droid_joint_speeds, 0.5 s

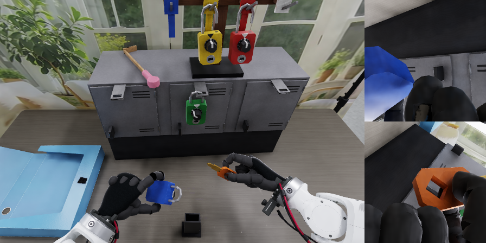R joints -44 -24 -5 -96 21 -32 -26, 409 -128 196, -10 99 -8, -98 -8 18, 4, tips -24 -146 194, -15 -148 186, -16 -120 109, -5 -119 103, 9 -115 89. L joints 111 -53 -64 -112 73 7 22, 364 63 160, 24 -65 -72, 90 -14 42, 54, tips -51 140 180, -32 200 181, -9 140 101, 4 137 77, 16 137 66. Camera 78 -9 697, 73 0 -69, 0 -100 0

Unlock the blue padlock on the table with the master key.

[0.00, 0.00, 0.00, 0.00, 0.00, 0.00, 0.00, 1.00, 0.000, 0.000, 0.000, 0.000, 0.000, 0.000, 0.000, 0.000, 0.000, 0.000, 0.000, 0.000, 0.000, 0.000, 0.000, -0.49, 0.03, 0.14, 0.30, 0.09, -0.56, 0.39, 0.67, 0.000, 0.000, 0.000, 0.000, 0.000, 0.000, 0.000, 0.000, 0.000, 0.000, 0.000, 0.000, 0.000, 0.000, 0.000]
